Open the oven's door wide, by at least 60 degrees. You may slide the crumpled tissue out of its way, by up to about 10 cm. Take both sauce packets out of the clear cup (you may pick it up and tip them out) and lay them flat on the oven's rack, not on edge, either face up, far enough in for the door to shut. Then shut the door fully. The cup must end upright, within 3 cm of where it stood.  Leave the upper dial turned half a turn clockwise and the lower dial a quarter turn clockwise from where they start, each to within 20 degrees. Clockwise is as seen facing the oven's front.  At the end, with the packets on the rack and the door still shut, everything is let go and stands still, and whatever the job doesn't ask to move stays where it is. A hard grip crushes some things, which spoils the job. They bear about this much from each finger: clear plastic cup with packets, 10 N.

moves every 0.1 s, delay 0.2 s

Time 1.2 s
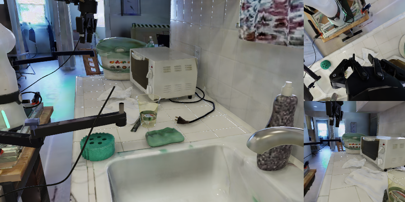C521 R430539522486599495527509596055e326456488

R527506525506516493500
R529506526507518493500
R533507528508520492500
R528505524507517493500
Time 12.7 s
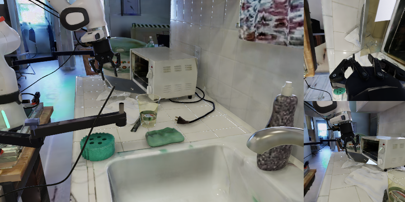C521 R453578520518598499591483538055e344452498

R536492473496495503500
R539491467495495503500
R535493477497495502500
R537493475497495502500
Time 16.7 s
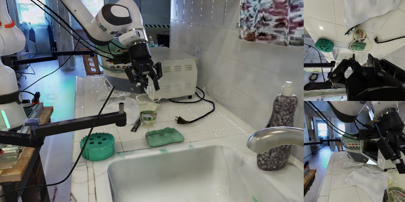C521 R499573458528582450588500548055e381457484

R497497501
R497497501
R497497501
R497498501
R496499501
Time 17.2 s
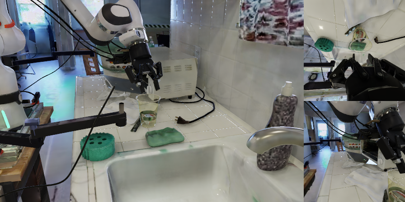C521 R499573458528582450588500548055e381457484

R496500501
R496501501
R497501501
R498501501
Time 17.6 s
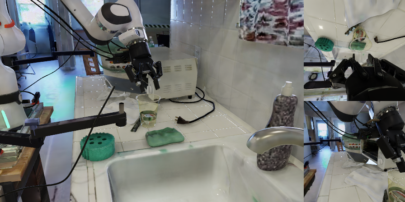C521 R499572458528582450588500548055e381457484

hold
hold
hold
hold
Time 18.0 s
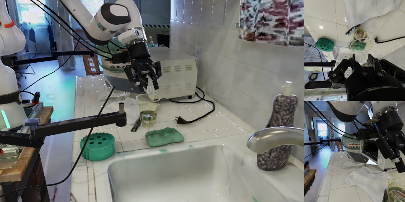C521 R498572458528582450587500548055e380457484

R499510502
R499518503
R499520503
R502522502
R505523501
R507519500
R508519500
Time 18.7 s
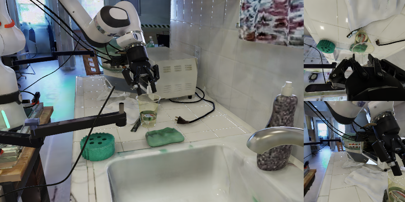C521 R496576459527582450587501549055e381457484

R508517499
R508516499
R508516499
R509517499
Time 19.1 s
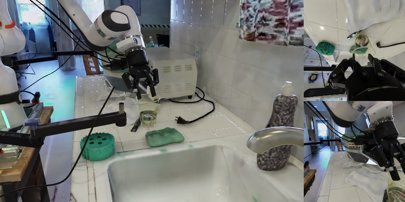C521 R495580460526583450587501549055e383458483

R509517499
R509515499
R509512498
R509510498
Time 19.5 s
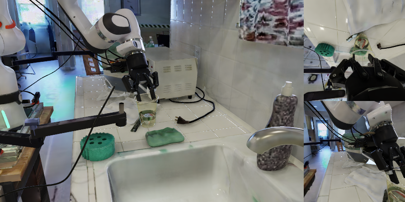C521 R495582460526583450587501549055e385459483

R509509499
R509509499
R509509499
R508509499
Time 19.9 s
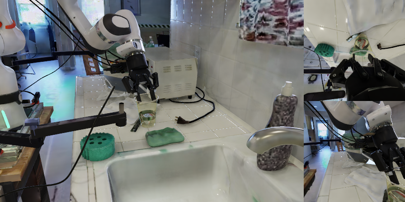C521 R495583460527582450587501549055e385459482

R507508500
R504507500
R502506501
R500506501
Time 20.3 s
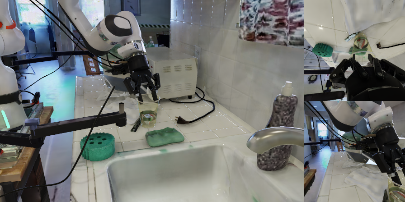C521 R497583459528582449588500548055e387460482

R500506501
R499506501
R499488501
R498471501501501501500
R492459507506504502500
R486448512509506504500
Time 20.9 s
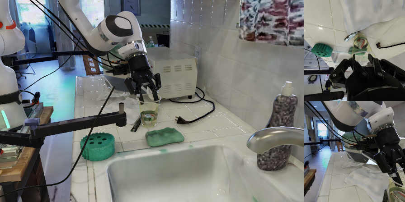C521 R498583459528582450588499548055e387460482

R484453510507504504500
R483464506503502503500
R483479502500500503500
R483490500499500504500
